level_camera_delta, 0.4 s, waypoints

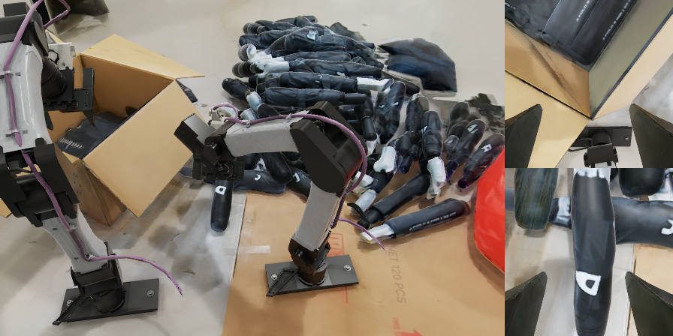R -87 704 689, 0 73 68, 100 4 -4, 79. L -395 491 645, -5 88 48, 99 -2 13, 87. Camera 802, 0 70 71, 100 0 0

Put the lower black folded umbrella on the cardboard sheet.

R504513495498500498499
